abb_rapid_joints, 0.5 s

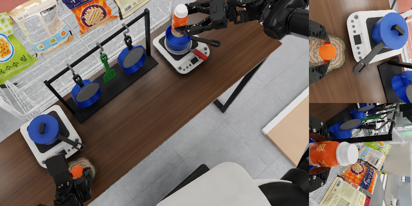R joints 99 -105 -60 -75 -81 -22 41, 553 -385 178, 64 67 -38, 73 -69 1, 49. L joints -66 67 -92 -127 111 33 51, 402 170 67, 46 -16 -87, -34 -94 0, 38. Camera 174 47 1040, 24 -21 -95, -66 -75 0
T_ROB_R: MoveAbsJ [99.2,-104.7,-59.8,-74.9,-81.1,-21.9,40.9], vmax, fine, tool0;
T_ROB_R: g_MoveTo 49.0;
T_ROB_L: MoveAbsJ [-65.8,67.2,-91.6,-127.0,111.3,32.7,50.9], vmax, fine, tool0;
T_ROB_L: g_MoveTo 38.4;

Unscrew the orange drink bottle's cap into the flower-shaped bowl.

T_ROB_R: MoveAbsJ [99.2,-104.7,-59.7,-74.8,-81.2,-22.0,41.0], vmax, fine, tool0;
T_ROB_R: g_MoveTo 5.7;
T_ROB_L: MoveAbsJ [-63.9,66.3,-92.8,-125.5,108.4,31.2,49.4], vmax, fine, tool0;
T_ROB_L: g_MoveTo 30.9;
